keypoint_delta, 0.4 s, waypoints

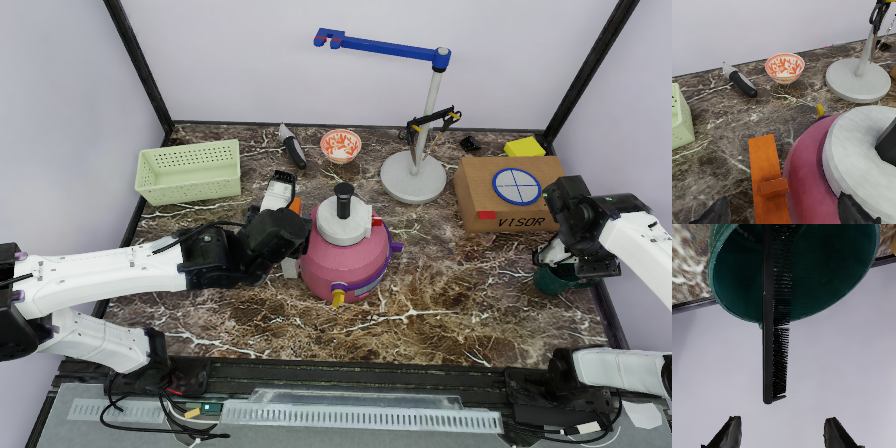R 530 700 396, 67 73 14, 8 -26 96, 50. L -85 621 444, 22 47 86, 96 4 -27, 63. Camera 863, 0 83 56, 100 0 0

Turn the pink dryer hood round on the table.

R485456496499500489504498498 L586499447476467530480470508
